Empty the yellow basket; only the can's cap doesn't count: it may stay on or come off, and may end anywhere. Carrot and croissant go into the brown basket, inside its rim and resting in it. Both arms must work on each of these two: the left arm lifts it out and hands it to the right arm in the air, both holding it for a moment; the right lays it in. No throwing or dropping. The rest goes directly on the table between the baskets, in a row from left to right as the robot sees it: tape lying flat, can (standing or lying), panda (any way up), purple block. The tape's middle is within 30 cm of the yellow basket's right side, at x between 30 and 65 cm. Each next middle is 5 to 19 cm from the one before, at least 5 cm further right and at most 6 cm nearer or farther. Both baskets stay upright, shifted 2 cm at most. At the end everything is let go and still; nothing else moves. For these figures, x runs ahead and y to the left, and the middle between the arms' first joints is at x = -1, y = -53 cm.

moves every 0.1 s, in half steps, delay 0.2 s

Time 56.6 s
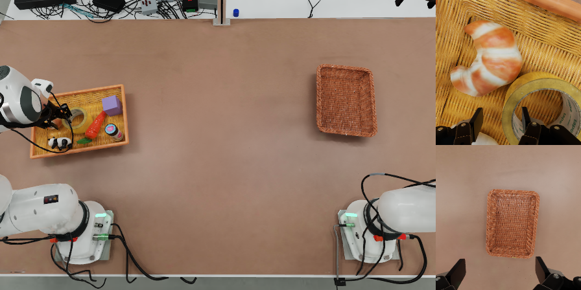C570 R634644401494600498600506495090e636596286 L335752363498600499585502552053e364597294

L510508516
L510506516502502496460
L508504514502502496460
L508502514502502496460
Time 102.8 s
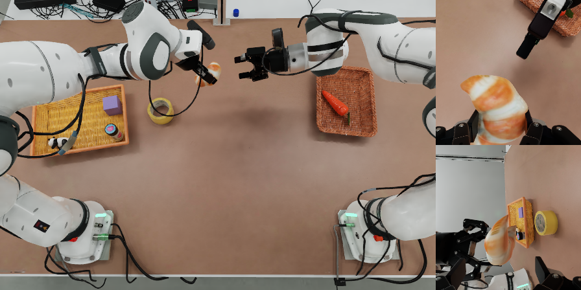C570 R511694388403523496523597498090e619606306 L492698382549587507552477418057e391598292

R484494524504502510500 L506508522
R490498520504500508500 L506508516
R496500514 L504504510
R500498508 L502500504
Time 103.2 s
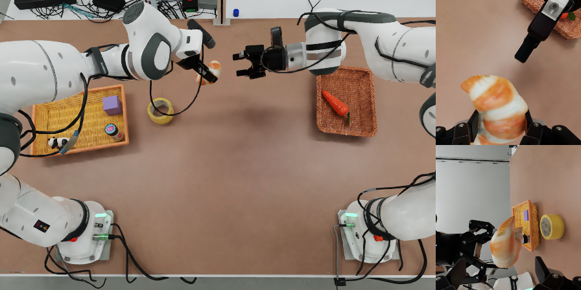C570 R509692390402519498519598500090e619607308 L493698384550586509553478418057e392598293

R504496502
R504496496 L498496498
R502496494 L496498496
R502496494 L496498496
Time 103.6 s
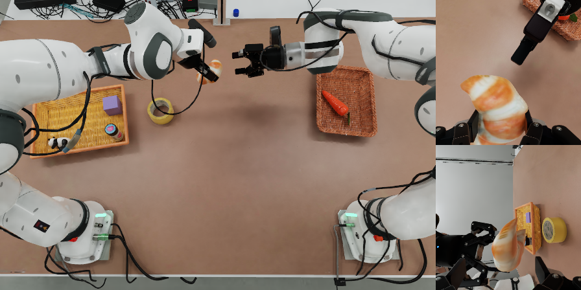C570 R509693392401517498517599500090e618609310 L494699386550586510553478418057e392599294

R502496494 L496498496
R504496494 L496498496
R504498496 L496498496
R504498496 L496498496
R504498496 L496498496
R504498496 L496498496
R504498496 L496500496
R504500494 L494500498
R504502494 L494500498
R504504494 L494500498
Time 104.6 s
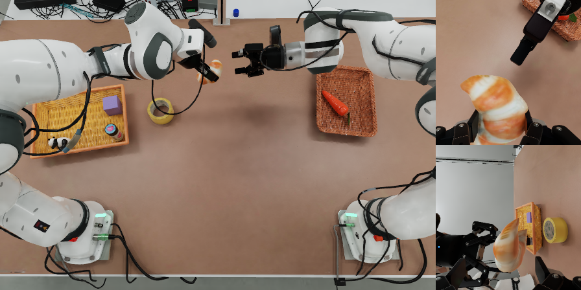C570 R508692392401516498516599501090e618609310 L494699386550586510553478418057e392599294

R504504496 L496500496
R504502498 L496500496
L496502496
L498502496
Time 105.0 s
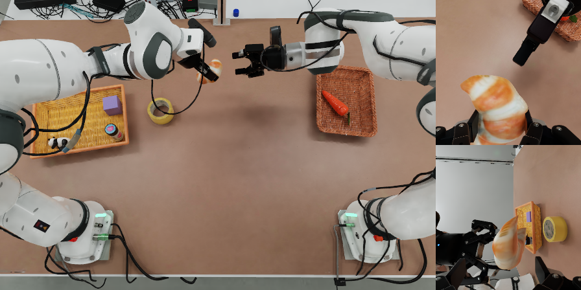C570 R509692391401517498517599501090e619609309 L494699386550586510553478418057e392599294

hold
hold
R490502502
R480504500
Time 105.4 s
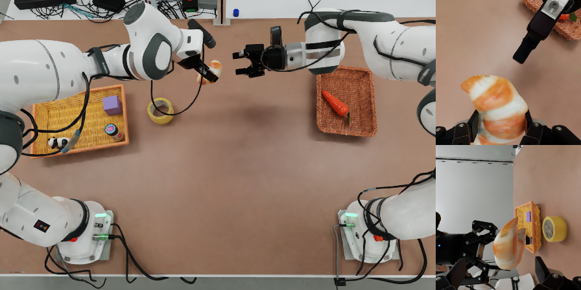C570 R509692391401517498517599501090e619608309 L493699385550586510553478418057e392599293

R452510500
R426514500
R412516502
R406518508
R414520516
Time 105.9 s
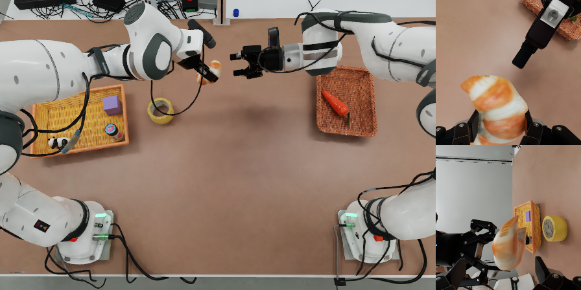C570 R506692390402518498518598501090e618609309 L493699385550586510553478418057e392599293

R424524522
R436522526
R446520526
R458516526
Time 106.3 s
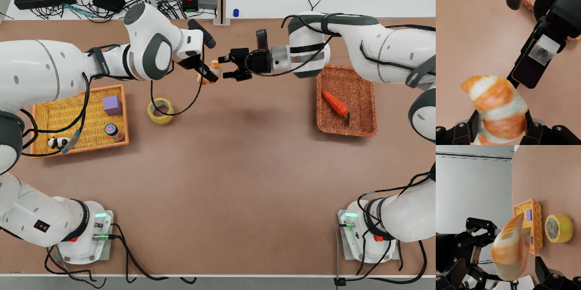C570 R496693388402519497519598501090e614610310 L493699385550586510553478418057e392599293

R466514524
R470512522
R472510520
R474510516
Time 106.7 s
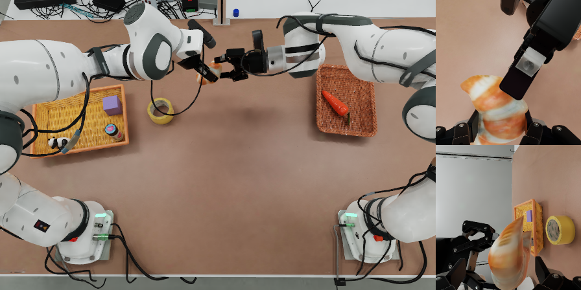C570 R494694389402518497518598501090e613612312 L493699385550586510553478418057e392599293

R480508512
R490504508
R498500504
R502496502
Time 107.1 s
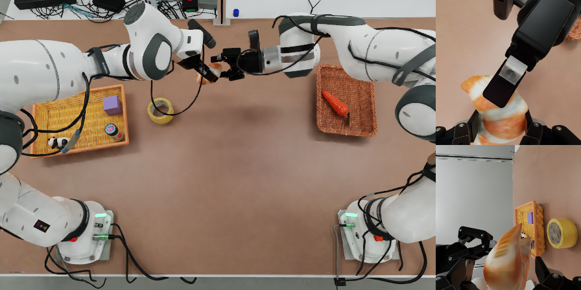C570 R490696391402517498517598500090e611614314 L493699385550586510554478418057e392599293

R504494498
R506494496
R506496496
R506496496
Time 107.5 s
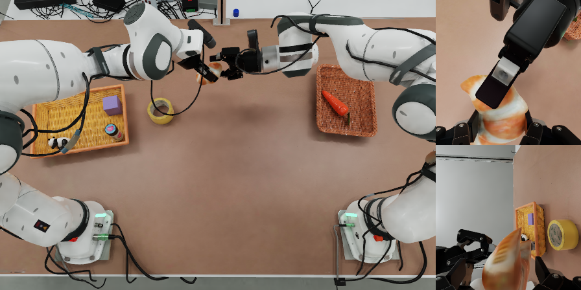C570 R490696392401517498517599500090e611615315 L493699385550586510553478418057e392599293

R506496496
R506496496
R506496496
R506496496
R506496496
R506498496
R506500494
R506502494
R504502496
R504502498
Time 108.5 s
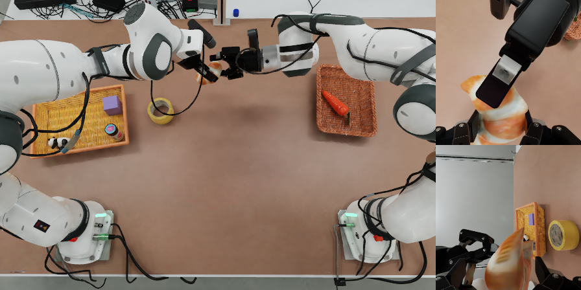C570 R490695392401517498517599501090e611615315 L493699385550586510553478418057e392599293

hold
hold
R500500500500500500460
R498498500500500500460
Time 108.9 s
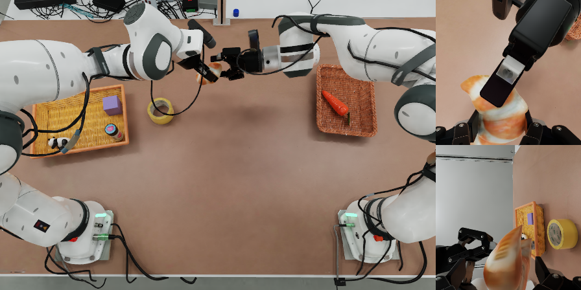C570 R491695391402517498517598500090e611614314 L493699385550586510553478418057e392599293

R498498500500500500460
R498498500500500500460
R498498500500500500460
R496496498500500500460
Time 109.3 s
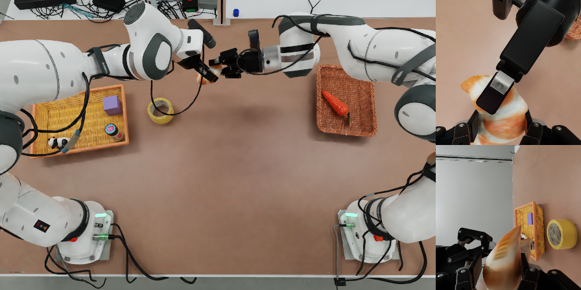C570 R491696391402518498518598500051e611614314 L493699385550586510554478418057e392599293

R494492498500500502460
R494492498500500502460
R494492498500500502460
R494492498
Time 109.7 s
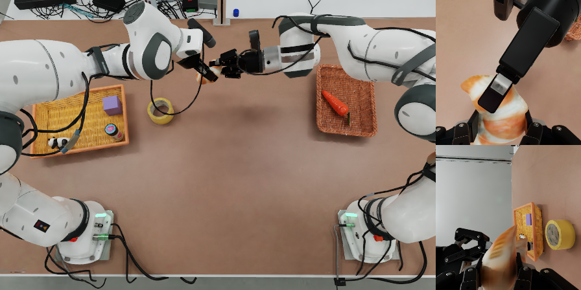C570 R491696391402518499518598500041e611614314 L493698385550586510554478418057e392599293

R494492498
R494492498
R494492498
R494492498
R494494498 L500504498
R494494498 L502504498
R494496496 L502506498
R494496496 L502506498
R496496496 L502508498
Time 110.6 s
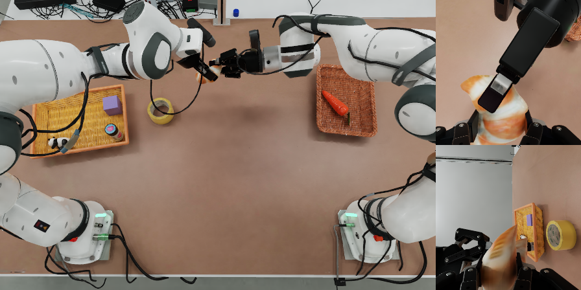C570 R491696392402518499518598500041e611614314 L493698386550586511554479418057e392598293

R496498496 L502508496
R496498496 L502508496
R496498496 L502508496498500500525
R496498496 L502508496498500500525
R496498496 L502508496498500500525
L502508498498500500519
R508514506 L500508498498500500505
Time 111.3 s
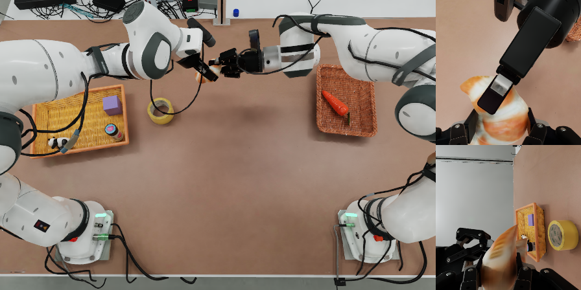C570 R490694391401516499516599500041e611614314 L493698385550586510554479418069e392598293

R514522512 L500506500
R514524512
R512524510
R506520504
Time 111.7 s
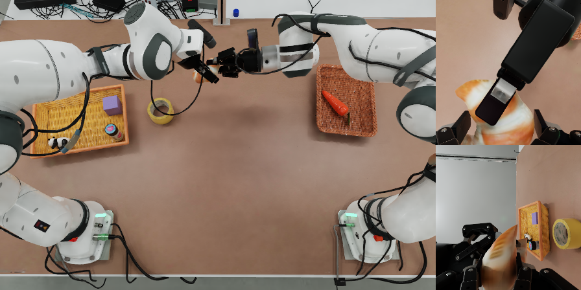C570 R489693390401516499516599501041e611614313 L493699385550586510554478418081e392599293

R500514502
R496510500
R496506500
R496502500 L494486500
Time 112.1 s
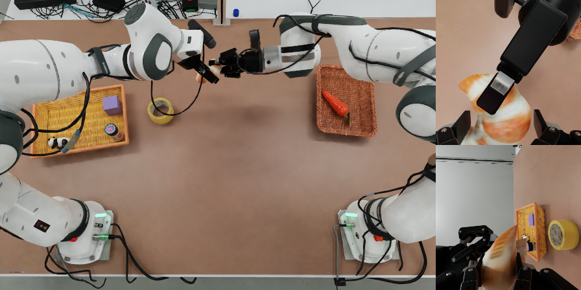C570 R491695391401517499517599500041e611614314 L493699385550586510554478418081e392599294

R496500500 L486474498
R508502502498498494490 L466442494
R522504504498498490490 L448412490
R560508510490498476490 L410408476498498504500
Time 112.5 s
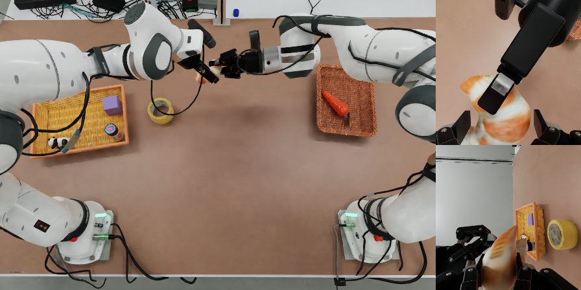C570 R491696391402517499517598500041e611614314 L493698385550586510554478419081e391598293

R596508515484498464490 L380418465498498508500
R642504523478502448490 L348472449496494516500
R674498523476504438490 L326526435494494524500
R694498517474508432490 L316564429494494528500
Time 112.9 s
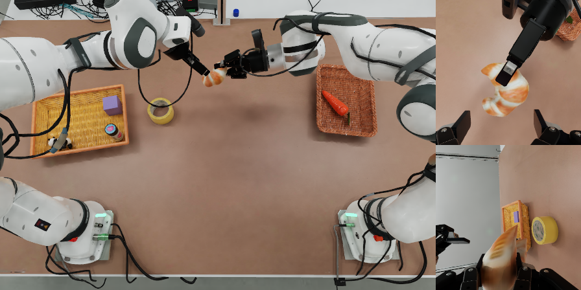C570 R498701393405530496531595498041e613613313 L483687384549587509554477419081e386595286

R702502507474510430490 L314582427494492530500
R702510501474512428490 L314582427494492530500
R700514497472512428490 L316578427496494530500
R698518495472512430490 L316574427496494530500
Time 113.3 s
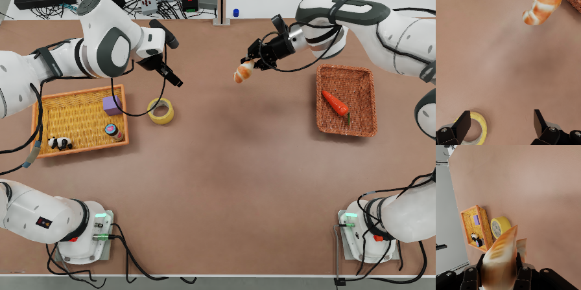C570 R526704400422562492563577489041e618608308 L459695377538592506560480423081e380592275

R698518499474514430490 L318570427496494530500
R694516505476516430490 L318570427496492530500
R692512511478516428490 L320568429496492530500
R690512513480518426490 L322568431498492530500
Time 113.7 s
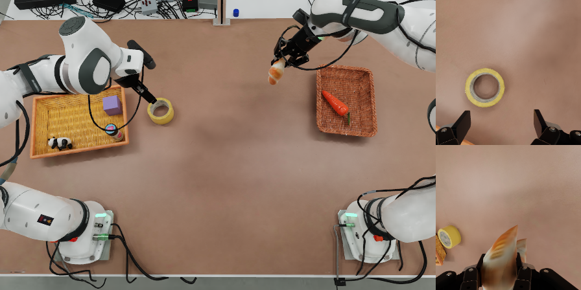C570 R556709401451586487586546479040e622605305 L433709368524597503565486425081e376592267

R688514517482518426490 L324568433498492528500
R686520521484518424490 L342560441500492526500
R684526525484518424490 L360552449504494524500
R686530529486520422490 L396536463506496518500
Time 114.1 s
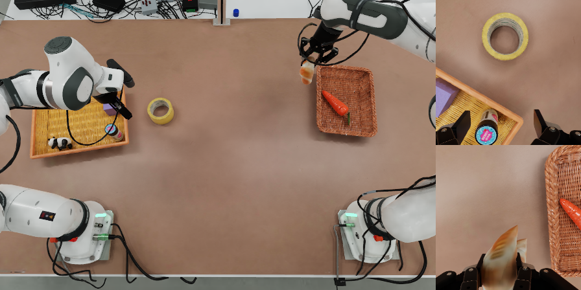C570 R587711403486597482595508471040e623605306 L408721359510600499570492429081e374592262

R686530531490520422490 L426522474506498514500
R678544529492518424490 L454506486508500508500
R672558527494516426490 L472498494508500506500
R636584519496514440490 L482492498508502504500
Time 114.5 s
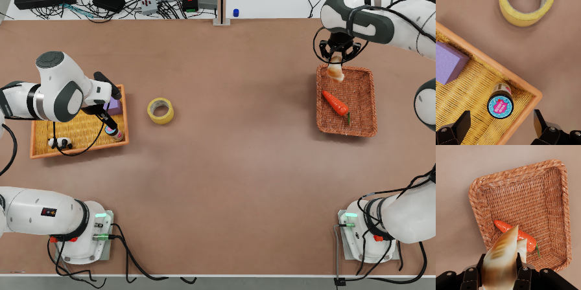C570 R616716407522595477589471466040e621610312 L393728353502600497572497431081e374592260

R604604513496512452490 L484492498508502504500
R564616510498510468490 L484492500508502504500
R540620510502508478490 L484492498508502504500
R524598510502506486490 L486492498506500504500
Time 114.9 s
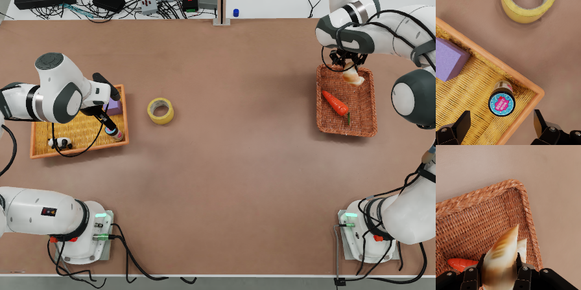C570 R635729409546584473576447464040e618618321 L392728353501600497572497431081e374592260

R518574508504506490490 L490494496
R516548508504506492490 L494496498
R514532508504506492490
R514518506504506494490
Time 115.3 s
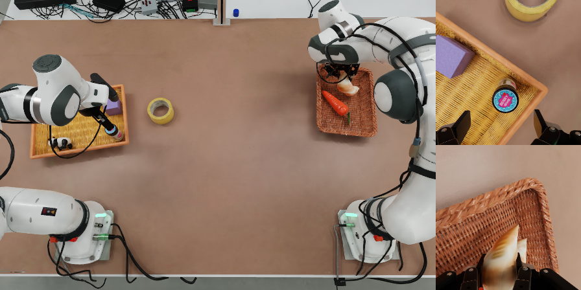C570 R637747410550582472574443464040e615626328 L390727352500600500572500431081e374592257

R514510504502506494490
R514504504502506494490 L502502502
R514500504502506494490 L502502502
R514498502504506494490 L502502502
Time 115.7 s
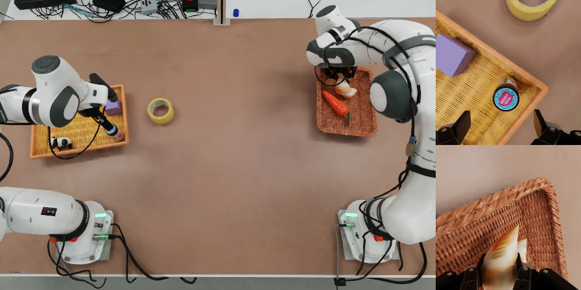C570 R637751410550582472573442464040e614629329 L390727352499600501572501431081e374592256

R514496502502506494490 L502502502
R514496502502506494490 L502502502
R514496502502506494490 L502502502
R510498500502504496490 L502502502
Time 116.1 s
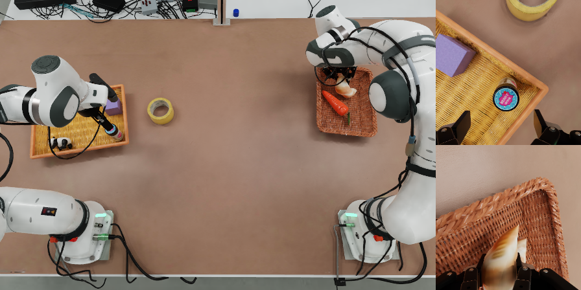C570 R638751410551582472573442463040e614629329 L390727352499600501572501431081e374592256

R506498498 L502502502
R502498498 L502502504
L500502504
L500502504
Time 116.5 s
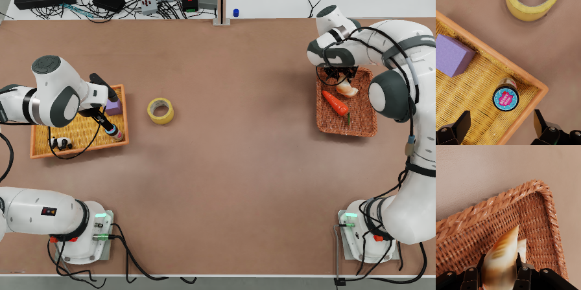C570 R639751411551581472571442461040e614629330 L390727352499600501572501431081e374592256

L500502504
L502502504
hold
hold
hold
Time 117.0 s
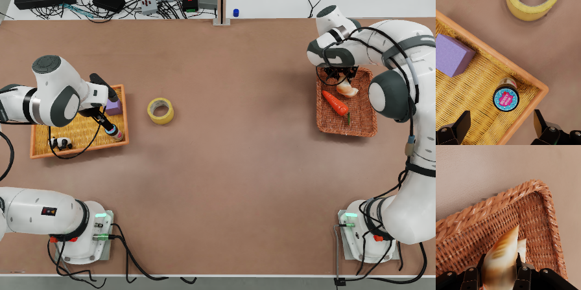C570 R639751411552581472571441461040e614629330 L390727352499600500572501431081e374592256

hold
hold
hold
hold
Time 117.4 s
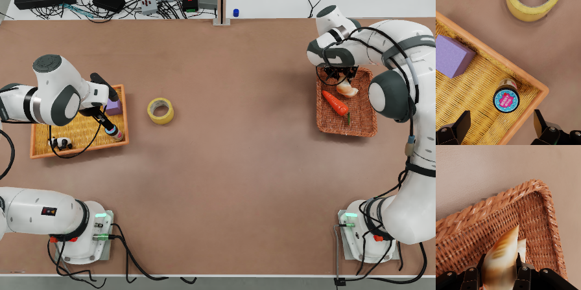C570 R639751410552581472571441461040e614629330 L390727353499600500572500431081e374592257

hold
R500500498500500500533 L502510500
R500500498500500500533 L502522500
R500500498500500500533 L504550502
R500500498500500500524 L504576502
R500500498500500500510 L502584498
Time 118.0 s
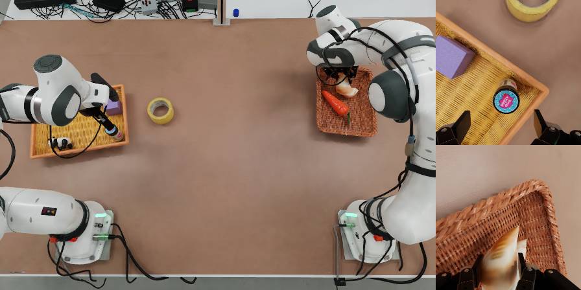C570 R639751410552581472571441461055e614629330 L391728353499600500572501431081e374592259

R502500498 L500580494
R496490502 L498570494
R490482506 L496560496
R474456514 L496544496
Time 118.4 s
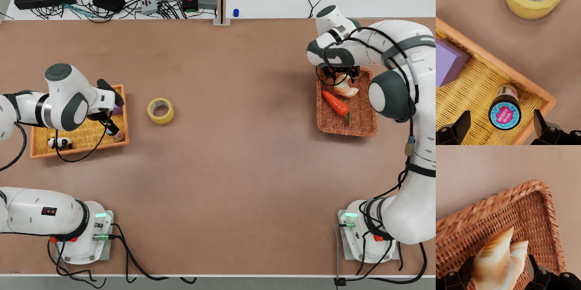C570 R639751410552581472571441461072e614629330 L391738354499600500572500430081e375592269

R460432522 L496532496
R454402524 L496520496
R456382522 L496512496
R470374512 L496506496
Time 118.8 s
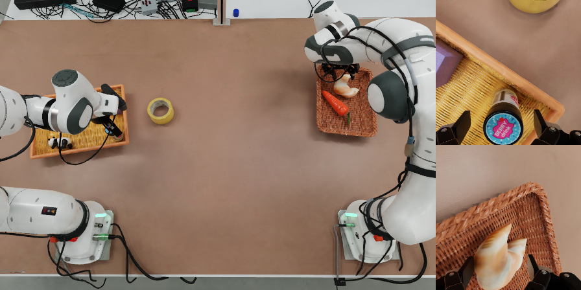C570 R636745412553580472570440461072e613629329 L391745353500600499572500430081e376592277

R484376504 L496504496
R494402498498498506500 L496502496
R500430496496496506500 L496502496
R502462496496496506500 L496502496502500500460
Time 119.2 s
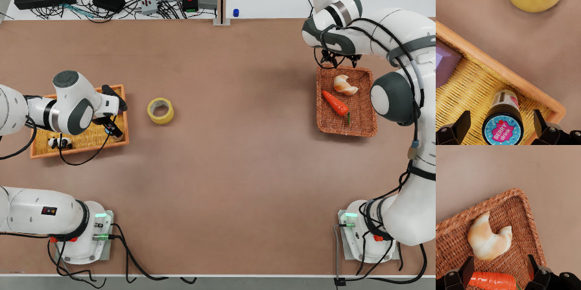C570 R631728415553580472569440459072e613626326 L391746354499600499572500430081e376593279

R502484496496494504500 L496502494502500500460
R502496498496494504500 L498502494502500500460
R502498498496494504500 L498500496500500500460
R502498498496494504500 L500498498500500500460
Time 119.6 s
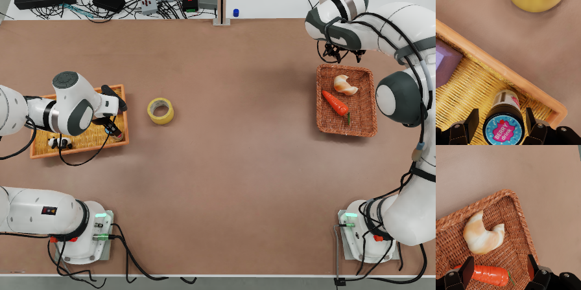C570 R631721415552580472569440458072e614623324 L391746353499600500572501431055e376593279

R502498498496494504500 L498498498500500500460
R502498498498496504500 L498498498500500500460
hold
hold
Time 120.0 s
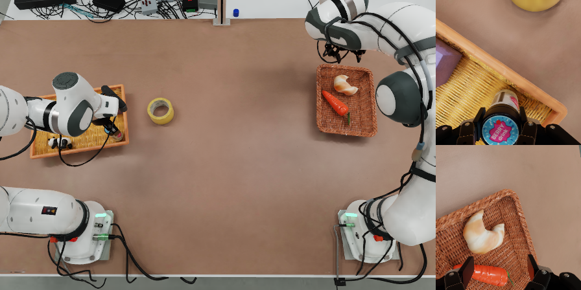C570 R631721415552580472570440460072e614623324 L391746353499600500572501431047e376593279

hold
hold
L498488498
L498476498
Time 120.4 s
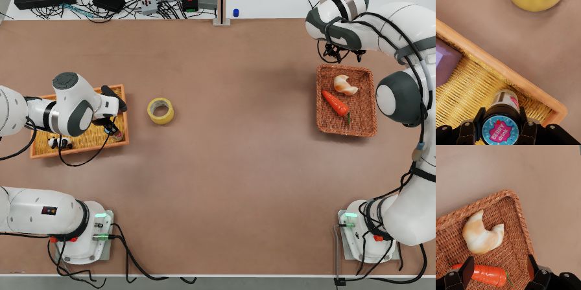C570 R632721415552580472570440461072e614623324 L391746353499600500572501431047e376593279

L498442496
R498502496 L498408496
R496504498 L504362498
R496504498 L510326502
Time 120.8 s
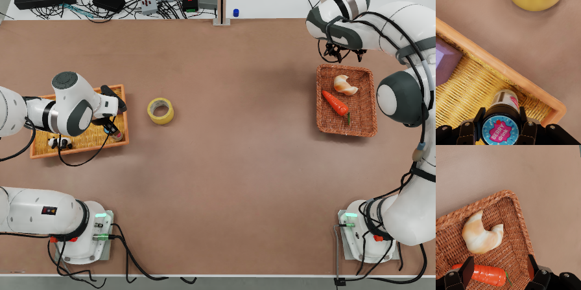C570 R632721415552580472570441461072e614622324 L391745353499600500572501431047e376592275

R494504500 L536334510
R496502500 L564358516502502494490
R496502500 L576408516500500492490
L578450514498500492490
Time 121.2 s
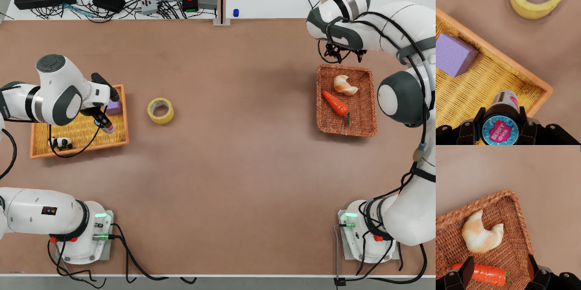C570 R632721415552581472571441461072e614622324 L390725354496600501572503431047e375592258

L560478510496500492490
L546490506494500492490
L536492504492498492490
L534492504492498492490
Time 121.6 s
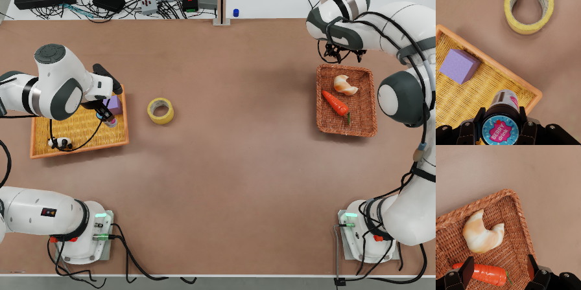C570 R632721415552581472571441461072e614622324 L396717355496600504571505430047e374593251

L534492504492498492490
L534492506492498492490
L530492506494500494490
L520496506
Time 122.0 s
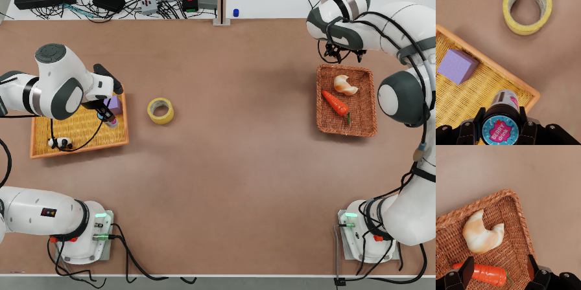C570 R632721415552581472571441461072e614622324 L397717355497600503572504431047e374593252

L510500504
hold
hold
L496498498
